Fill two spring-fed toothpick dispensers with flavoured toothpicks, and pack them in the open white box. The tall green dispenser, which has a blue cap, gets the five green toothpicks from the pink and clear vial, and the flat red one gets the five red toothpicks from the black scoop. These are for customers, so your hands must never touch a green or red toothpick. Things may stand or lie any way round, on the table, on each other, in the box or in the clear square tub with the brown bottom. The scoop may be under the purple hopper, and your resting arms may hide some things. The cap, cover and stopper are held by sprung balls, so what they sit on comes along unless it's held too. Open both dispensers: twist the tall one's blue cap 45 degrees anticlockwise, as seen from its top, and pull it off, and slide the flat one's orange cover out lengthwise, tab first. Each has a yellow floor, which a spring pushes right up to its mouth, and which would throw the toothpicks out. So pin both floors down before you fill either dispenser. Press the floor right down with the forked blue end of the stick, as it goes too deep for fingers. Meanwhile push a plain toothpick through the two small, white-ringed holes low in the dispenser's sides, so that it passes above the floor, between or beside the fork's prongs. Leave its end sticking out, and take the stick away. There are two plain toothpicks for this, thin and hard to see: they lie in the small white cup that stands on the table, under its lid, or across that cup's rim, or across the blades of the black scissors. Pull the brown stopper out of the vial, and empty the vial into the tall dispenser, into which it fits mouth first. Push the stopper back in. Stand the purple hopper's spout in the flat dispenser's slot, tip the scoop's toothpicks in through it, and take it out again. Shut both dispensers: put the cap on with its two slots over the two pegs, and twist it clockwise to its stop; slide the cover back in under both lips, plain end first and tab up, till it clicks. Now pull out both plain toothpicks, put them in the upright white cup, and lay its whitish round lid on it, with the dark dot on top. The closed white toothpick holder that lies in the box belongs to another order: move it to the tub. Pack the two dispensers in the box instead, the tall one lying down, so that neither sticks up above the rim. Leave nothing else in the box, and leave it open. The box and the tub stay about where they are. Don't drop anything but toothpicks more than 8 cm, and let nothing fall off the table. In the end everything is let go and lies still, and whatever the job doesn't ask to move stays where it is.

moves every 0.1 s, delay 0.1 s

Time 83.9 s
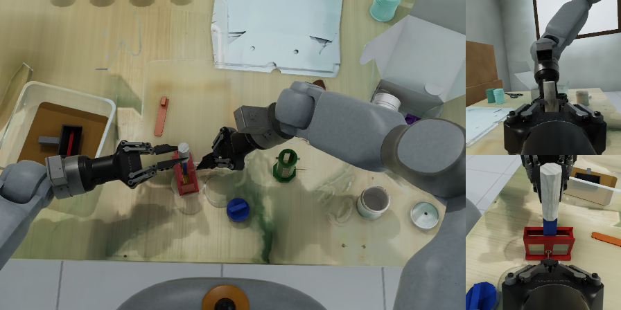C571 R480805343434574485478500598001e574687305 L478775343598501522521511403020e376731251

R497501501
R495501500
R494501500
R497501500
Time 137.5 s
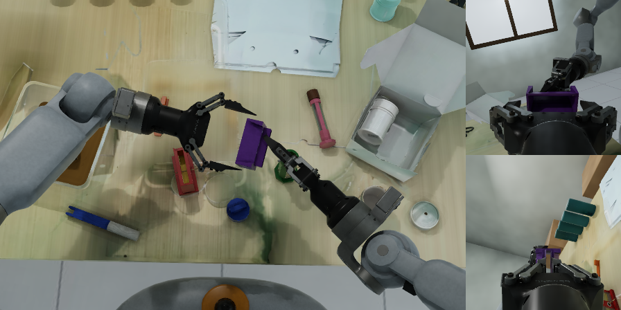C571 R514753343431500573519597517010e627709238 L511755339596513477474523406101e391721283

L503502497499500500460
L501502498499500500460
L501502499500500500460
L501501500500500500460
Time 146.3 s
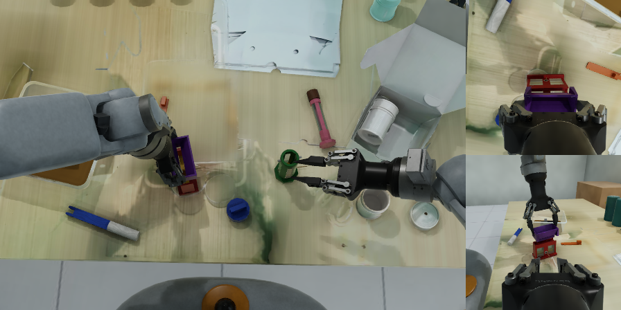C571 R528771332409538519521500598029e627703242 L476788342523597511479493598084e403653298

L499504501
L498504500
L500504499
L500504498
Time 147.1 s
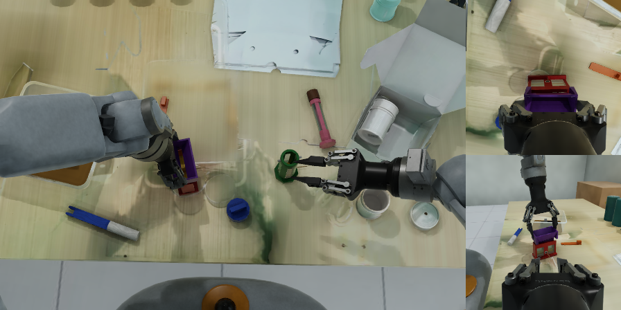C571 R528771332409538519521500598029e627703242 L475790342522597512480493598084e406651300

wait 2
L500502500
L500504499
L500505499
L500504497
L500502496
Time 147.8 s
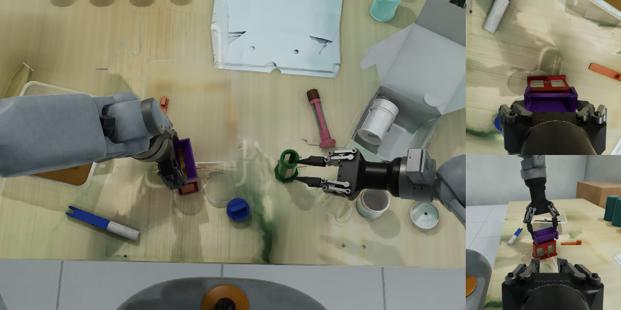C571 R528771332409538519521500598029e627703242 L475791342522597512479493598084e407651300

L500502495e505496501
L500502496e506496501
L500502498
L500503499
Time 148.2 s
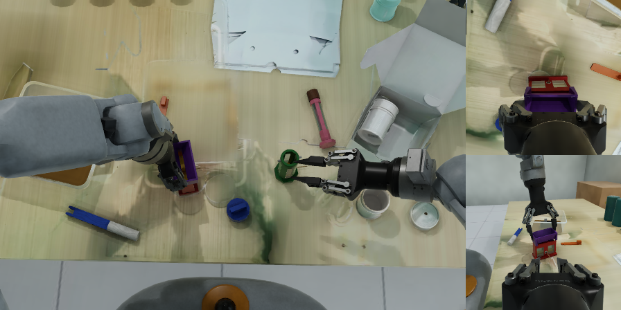C571 R528771332409538519521500598029e627703242 L475791342522597512479493598084e408651300

L500503499
L500502498
hold
hold
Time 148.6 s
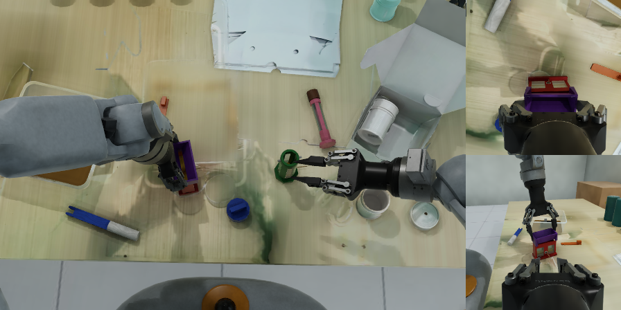C571 R528771332409538519521500598029e627704243 L476792341522597512479493598084e408651301

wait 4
R501497515498505500500 L500501499500501500516
R501495530496510501500 L500501499500501500516
R501492536497511501500 L500500500500500500514
R503493532496512500491 L493487499500500500505
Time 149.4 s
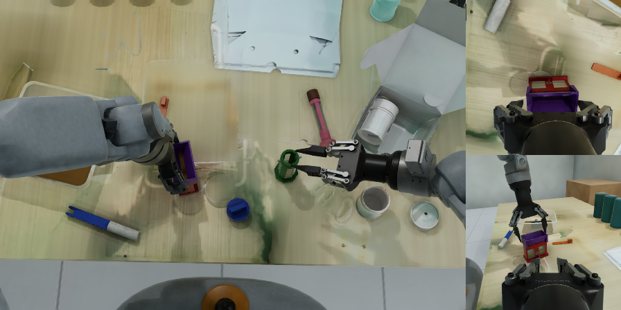C571 R528770341412538527532505595029e627704244 L476792341522597512480493598098e407649299

R505494530496513500491 L486473498
R503494524496511501493 L484469501
R504496519496510501500 L477484506500502500490
R505498517496511501500e500505496 L468498509500504500490
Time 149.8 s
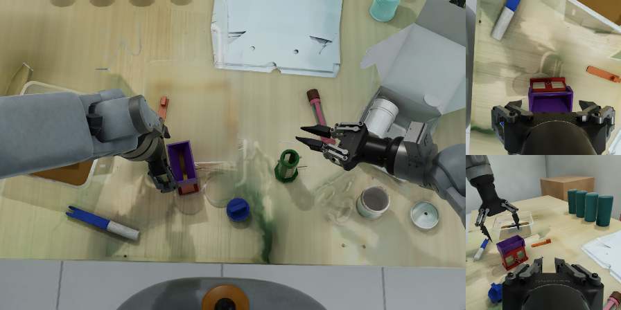C571 R532769353419541542550512586020e627705244 L469784341523597510484494598094e402645295

R506499514496511501500e500505494 L461505512500503500492
R507501511495511501500 L462505512499502500486
R509502509495511500500 L462505513499502500488
R509502509496511500500 L463504514500502500491
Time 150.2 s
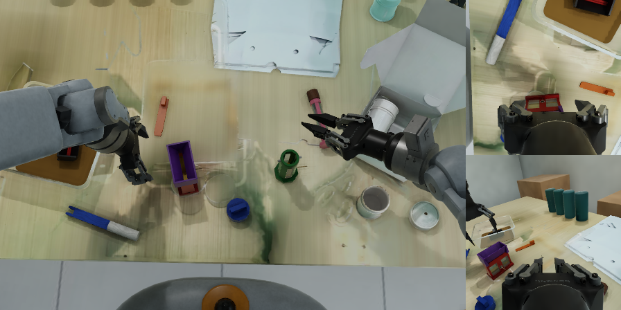C571 R536769359426543551562517576020e627706243 L456786344524597507488495599080e399645293

R509503508496511501493 L463505513500503501487
R509503507495511501493 L462505512500503501489
R509503506495511500495 L463506512500502500492
R509502506495511500500 L462506511499502500486
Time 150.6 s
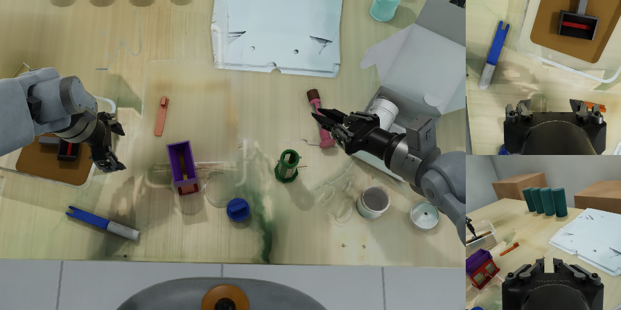C571 R541770363435546561574522563014e627705241 L443787348524597506493496600068e395647291

R509503506495511501500 L461506511499503500488
R509503506496510501500 L462506513500503500491
R509504506496511500500 L461506512500502500488
R510504506495512500500 L461506511500503501490
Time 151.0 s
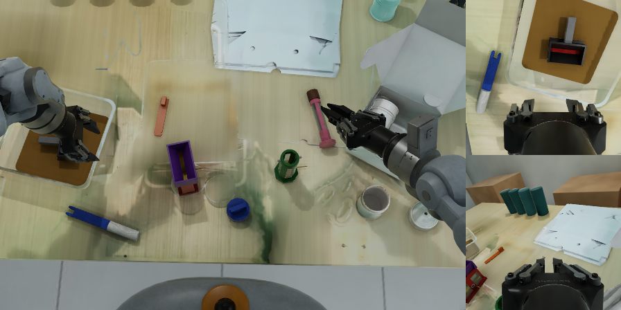C571 R547772367448551569585526546014e627706240 L428790352525597503499497600051e392651291

R508503505495510501500 L461506511500503501493
R508503505496510501494e498508497 L462506512499502500488e492516500
R510504505496511501494e497510498 L460506512499502500489e491518500
R508504504495511501500 L463505513500503500492
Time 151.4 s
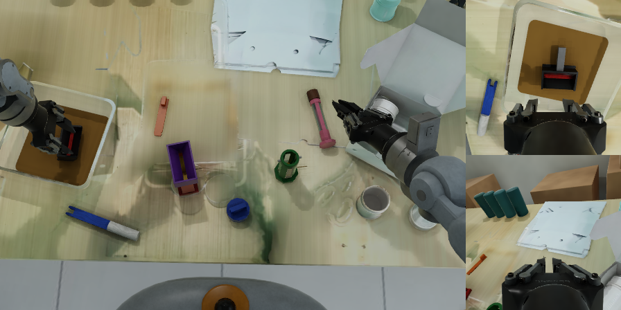C571 R551774369457554573590529531008e627707240 L415792354526597500504499600039e390656291

R509504505495511501500 L464505513500503500500
R508502505496511501500 L462506513500503500500
R509503505496511501500 L461506512500502501500
R511504506495513501500 L476503508
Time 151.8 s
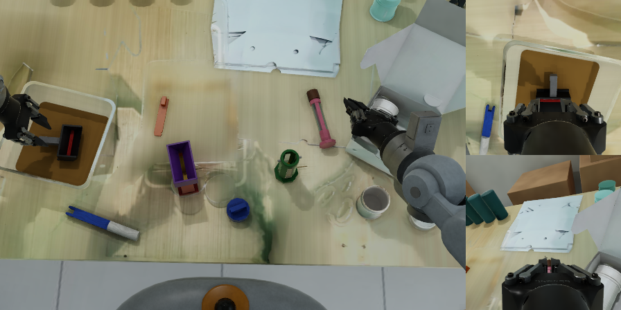C571 R557776372470559575594531513007e626710241 L401795358526597497509500600037e389661292

R515505507494516501500 L491500505
R515504507494517501493 L499499502
R515503508494517501493
R516503508494516502500
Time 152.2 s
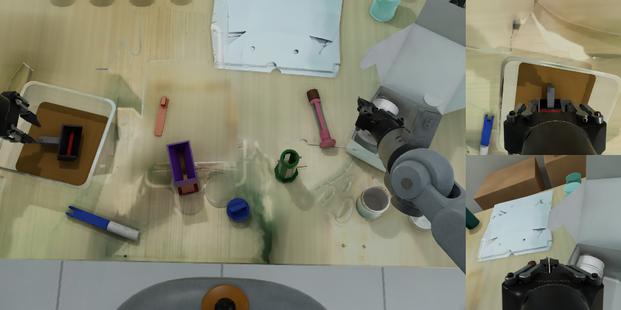C571 R565780373488567573594532486000e623714244 L399795359525597498509500600037e389663293

R519504508495517502500e488519510
R522505506495518501500e487520510
R519509502493518501500
R522511498493517501500
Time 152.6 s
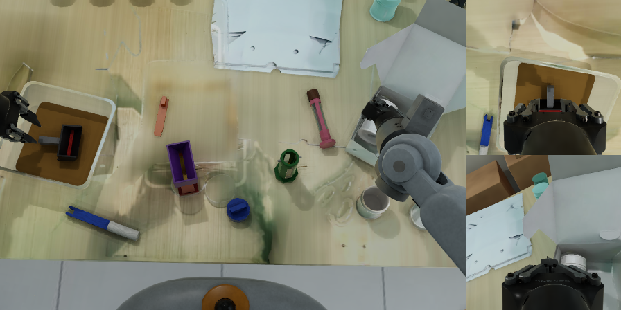C571 R574783374506574567586530460000e619720248 L399795359525597498509500600037e389663293

R524509497494517501500
R527511490495516501500
R525512485495515501500
R521513484496512501500
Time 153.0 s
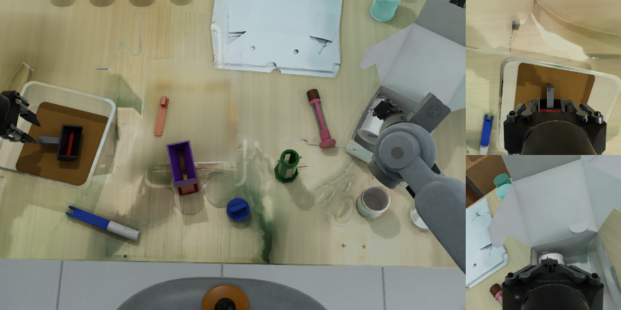C571 R586789370520580557573527437000e616724250 L399795359525597498509500600037e389663293

R519519490497509500500e495509496
R519523494497508500500e494511497
R518525495497507501500
R511514497498504501500
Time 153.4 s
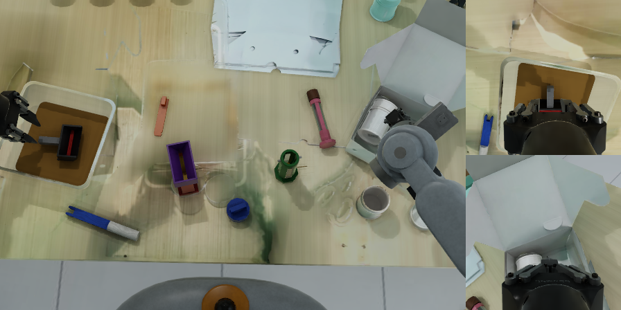C571 R593796367526582552566524429000e615726249 L399795359525597498509500600037e389663293

R506512503
R503511508
R504512508
R503509507
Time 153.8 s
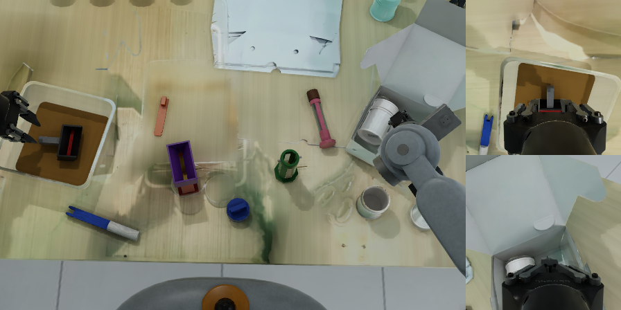C571 R594801369526582551565524428000e613728250 L399795359525597498509500600037e389663293

R502507506
R501505505
R500504505
R500504504
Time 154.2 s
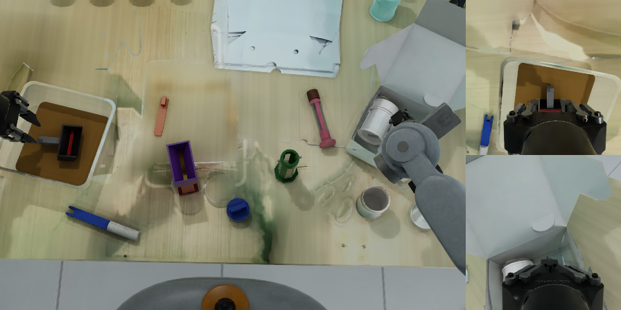C571 R596803370526582551565524428000e612729251 L399795359525597498509500600037e389663293

R500504504
R501504504
R500503504
R499501503
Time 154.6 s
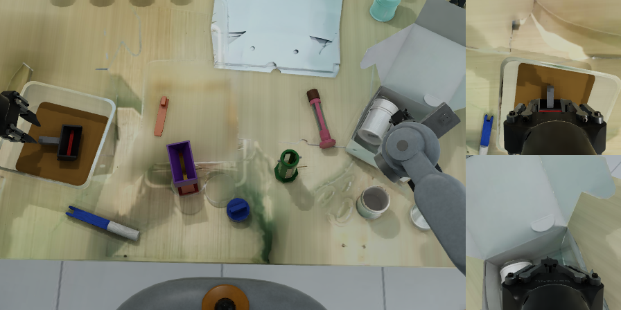C571 R596805371526582551565524428000e612729251 L399795359525597498509500600037e389663293

R498499502
R498499502
R498499502
R498499502
R499498502
R499498502
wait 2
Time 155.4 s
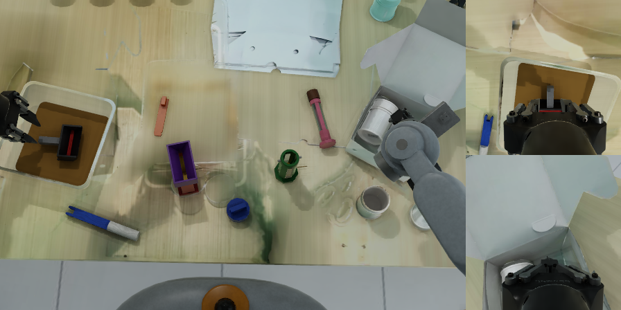C571 R596805372525582551565524428000e611729252 L399795359525597498509500600037e389663293

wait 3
R501500505
R503501509
R505501511
R505500511
R503500507
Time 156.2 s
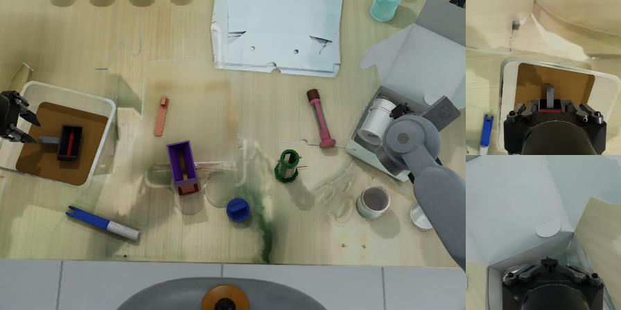C571 R597805376525582551566524428000e610729254 L399795359525597498509500600037e389663293

R503499507
R503500507
R502500507
R502500506
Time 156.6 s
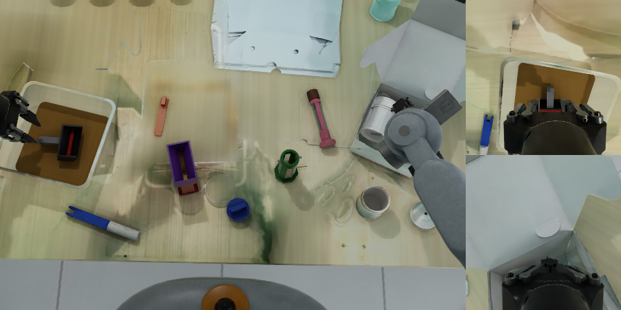C571 R598805378525582551565524428000e609730256 L399795359525597498509500600037e389663293

R502500506
R502500507
R502500506
R501500503
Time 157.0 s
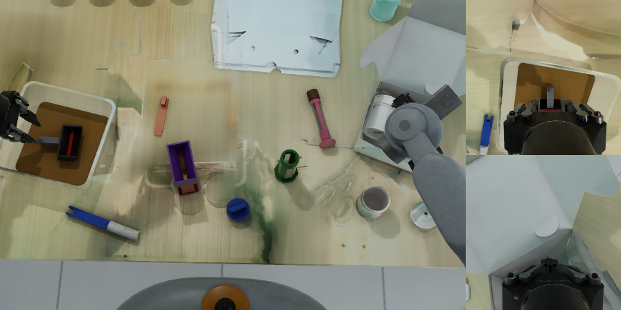C571 R598805381525582551566524428000e608730258 L399795359525597498509500600037e389663293

hold
hold
hold
R494486485500499500514
R486471471500498501506
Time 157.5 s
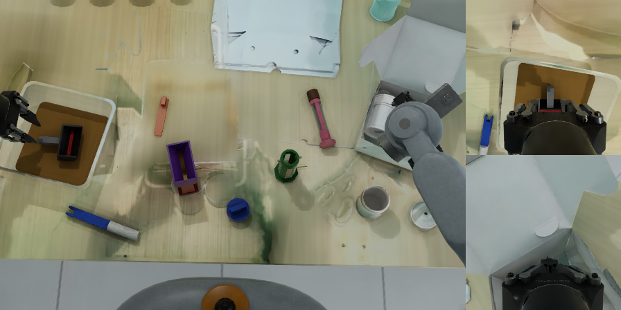C571 R597802377525582551566524429004e611728255 L399795359525597498509500600037e389663293

R483475475502492505519
R485486485504487508514
R492494486503486509531
R492495486502485509522
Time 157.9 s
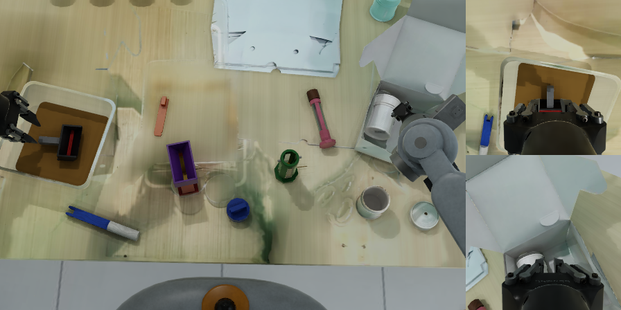C571 R591796372509582557573534440024e617723247 L399795359525597498509500600037e389663293

R494495488502486508531e513488477
R496496490502489506521e509491482
R496498492501492505513
R498499494500496503500
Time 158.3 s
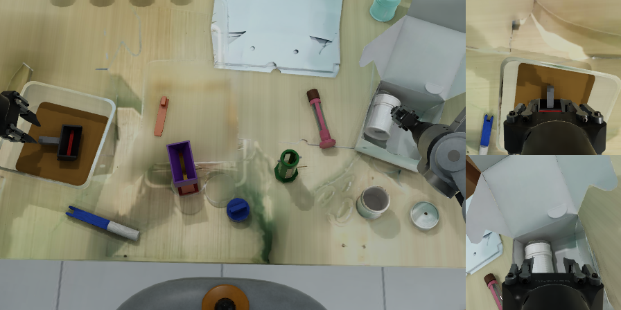C571 R588794369490580559578543455055e622719239 L399795359525597498509500600037e389663293

R499499496501496503509
R497499495501494504508
R500499494501494503506
R500499495501495503500
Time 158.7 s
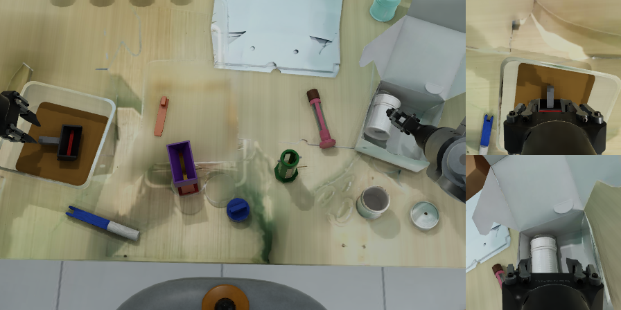C571 R586793367482578560579548462062e624716237 L399795359525597498509500600037e389663293

R499500495500495503500
R501501496e504491499
R503500498e503492500
R502499500
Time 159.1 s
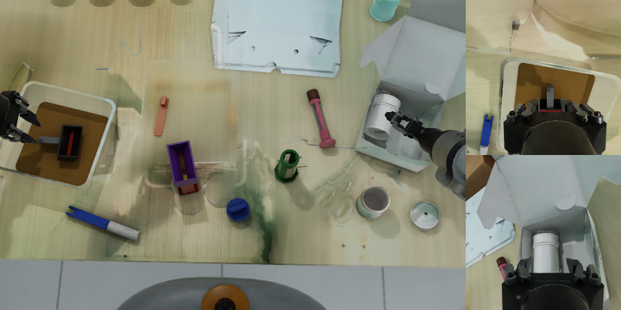C571 R585793366477578559580550466063e625714237 L399795359525597498509500600037e389664293

hold
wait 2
R498507508 L503513500
R496514514501499500500 L506523500
R495514512 L507522499
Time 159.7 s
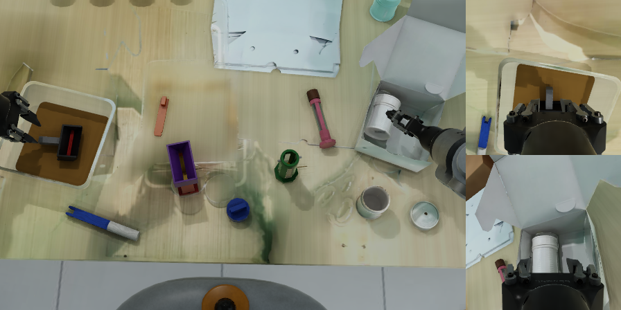C571 R585795369477577559580550467063e624715238 L400799359525597498508500600037e390666294

R498512508 L506517501
R498509508 L505515502
R496509507e498499511 L506514500
R497507505e500496510 L505511500
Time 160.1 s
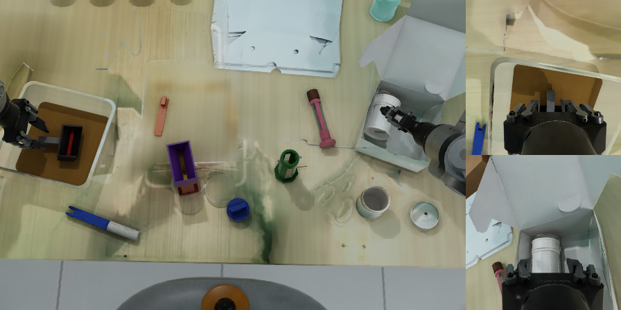C571 R583799372476577559580550467063e621718242 L401806359525597498508500600037e391670296

R499506505 L504505501
R500506505 L502502501
R498506504 L502500501
R498505503 L502500501
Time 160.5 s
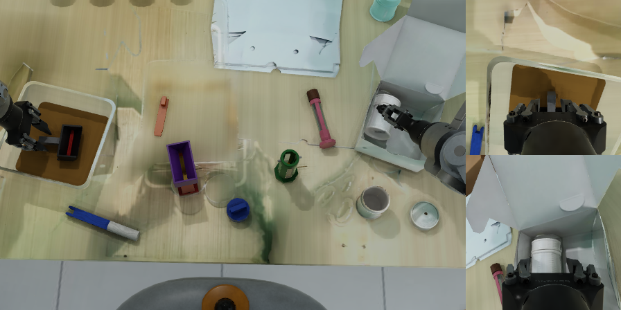C571 R583801374477577559580550467063e621718244 L402807359525597498508500600037e392671296

R498505504 L503500500
R498505504e500496508 L502500500
R499504503e501494507 L502500500
R501502501499499500460 L502500501500500500464
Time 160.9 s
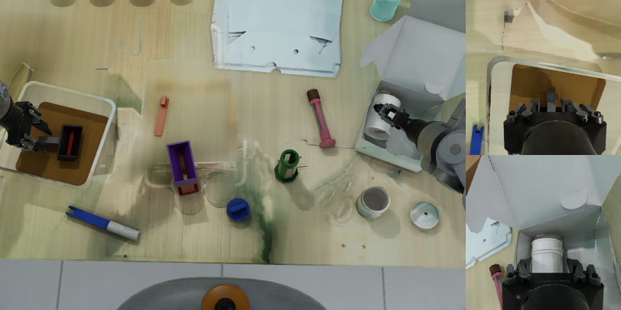C571 R582803375476577559580550467059e620718246 L402807359525597498509500600031e392671296

R501500501500500500460 L502500501500500500464
R502501500500500500460 L502500501500500500475
R500501499500500500460 L501500501500500500487
R500501498499500500460 L501500501500500500487
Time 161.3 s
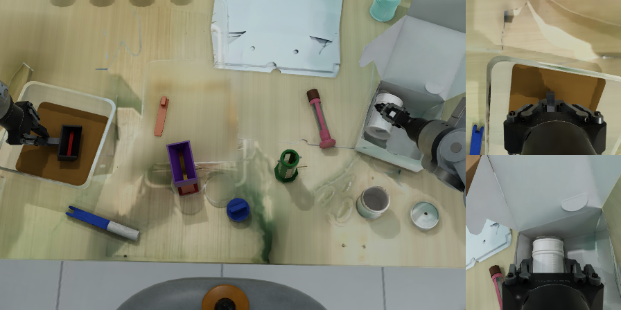C571 R582803375476577559580550467056e621717247 L402807359525597498509500600014e392671296

R500501498 L501500500500500500487
hold
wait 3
R501478499 L501476500
R502455499 L501452500
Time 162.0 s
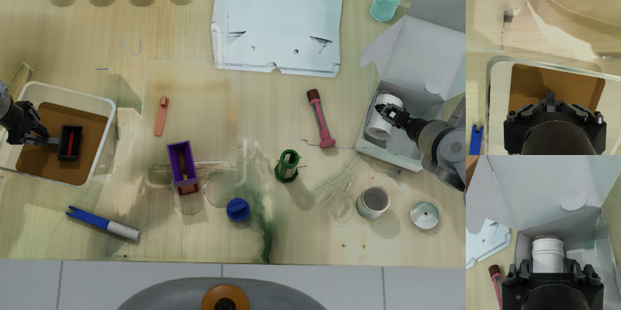C571 R582802374476579557580550465056e622716246 L402804358525597497509501600014e391668295

R502438503503499499490 L504440504500496499490
R499437502504498499490 L508443501499492499490
R487453495508495498490 L512461498498487499490
R478466491512493496490 L515475498497485500490
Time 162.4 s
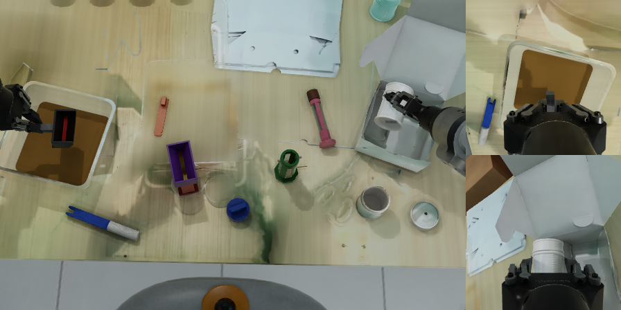C571 R581778374476574563582550473056e626708241 L406782359526597499494503600014e388656290

R477485487508494497490 L512488495497489500490
R474490485508493496490 L512490497497489500490e496494494
R472490484512492495490 L514491497496485499490
R475495485508493497490 L514492499497489498490
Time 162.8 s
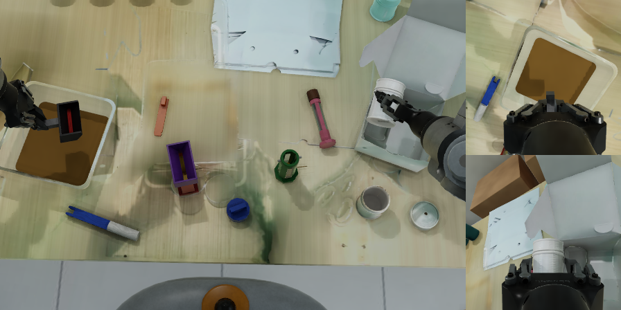C571 R571772369474566570587547488056e629704236 L411779358526596498476508597014e387652287

R475497483507493497490 L513493499498489499490
R473490485512492495490 L514493499497485500490
R476495485508494497490 L513494499497489499490
R475497483507494497490 L513495499497489499490
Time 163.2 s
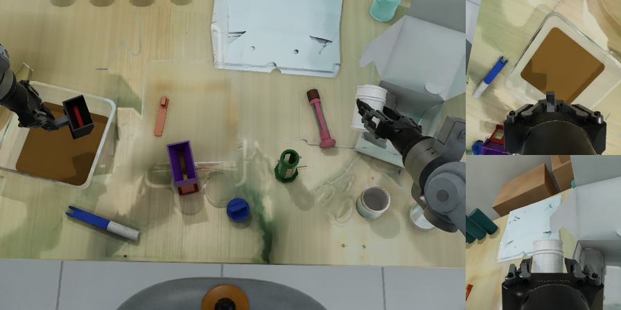C571 R563769364471559575590544500056e630702232 L415777357527596499461512591014e387650286

R473491485512492495490 L515495498497485500490
R475494485508493497490 L513495499498490500490
R476496484507494497490 L513495498497490499490
R474490485512492495490 L514495499496485499490
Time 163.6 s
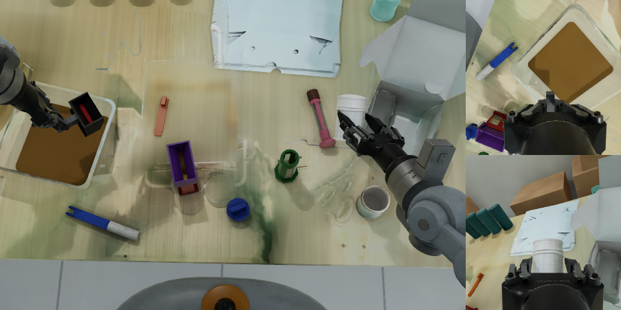C571 R553764359467548581592535517056e630700230 L421776356527596499443517580014e387649285

R476495485508493497490 L513495499498490499490
R476496484507494498490 L512496499498490499490
R473490484512492496490 L514496498496485499490e507491502
R476495485508494497490 L513496499497489499490e512488504
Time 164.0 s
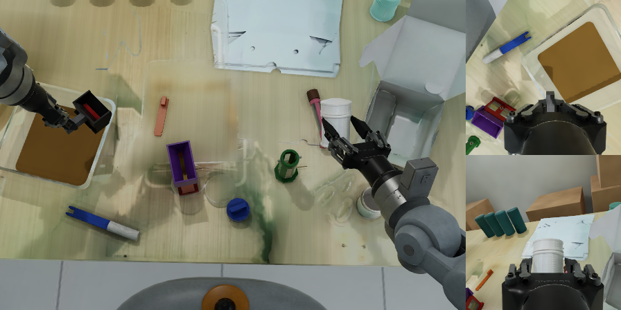C571 R545761354462539584592527529056e630701228 L426774356529596500430521569014e387648285

R477497485507494497490e498508495 L510497498497490501490
R472490485511492496490 L510498497496485500490
R477493486508494498490 L511497498497489500490e512489503
R476493486508494497490 L512496499498489499490e517485505
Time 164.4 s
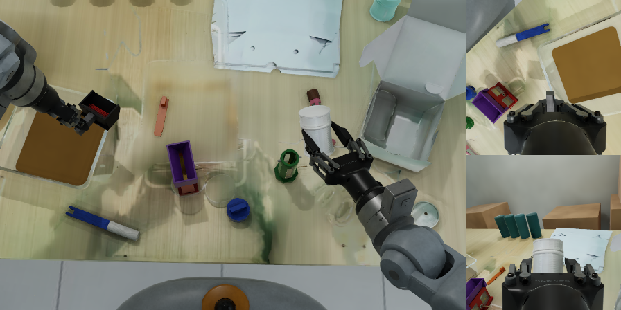C571 R536758349456531584590518540056e630703227 L431773355530596500420525555014e390645286

R472491484512492495490 L512497499497486501490
R476494486508493498490 L507499496497490501490
R477496486507494498490 L511498497496490500490
R472490484512492496490 L515496499496485499490e523484507
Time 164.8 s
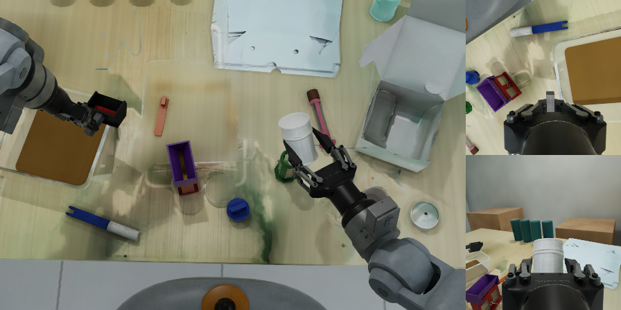C571 R527755345450522584586505550056e629705227 L435773354529596501411526538014e396640288

R476493486508494498490 L513497500498490499490e528481508
R491499493 L506498498497489501490
R498500498 L509499497495483500490
L516497496495482500490e525486505
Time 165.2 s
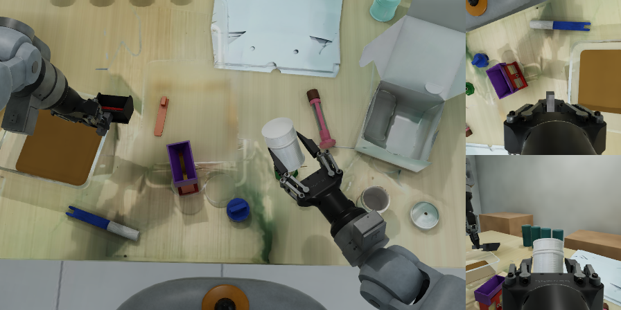C571 R521753341446518583584500554056e628707227 L442771354531595502406530514014e405635290

L517497496495483500490e529485505
L514498497495483500490
L514498497495482500490
L515498497495482500490
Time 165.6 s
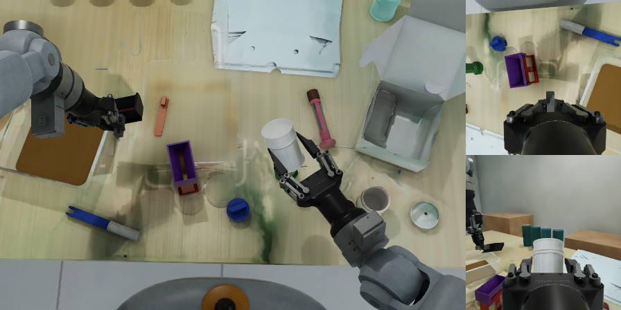C571 R521753341446517583584500555056e628707227 L450770352531595503406532486014e414630292

L516497497495483500490
L515498497495482499490
L516498498495482499490e498499498
L515498497494482500490e490502498
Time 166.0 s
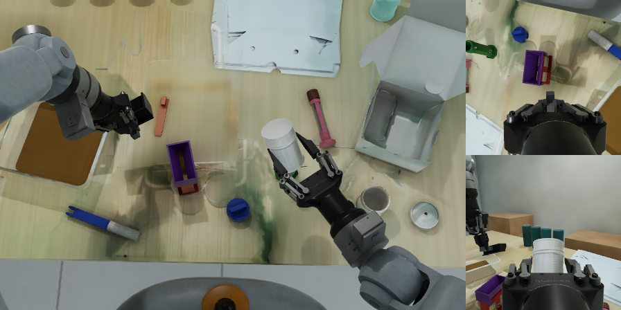C571 R521753341446517583584500555056e628707227 L455770351531595503412530462014e419628292

L521496498495482498490
L521497497495483498490
L519498497495483499490e495502499
L519498498495482499490e490504499
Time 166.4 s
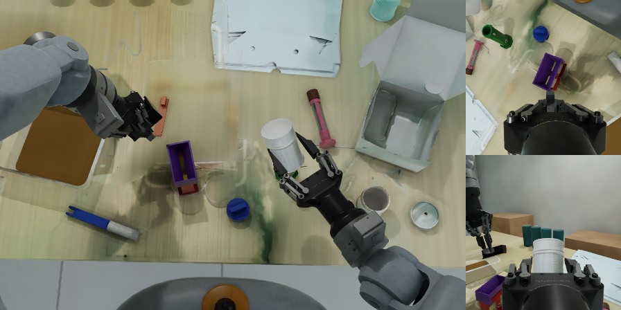C571 R521753341446517583584500555056e628707227 L462769350531595505426527438014e418628292

L522497497494482497490
L520498496494483498490
L518499497495482499490
L519499496495482498490e495504501
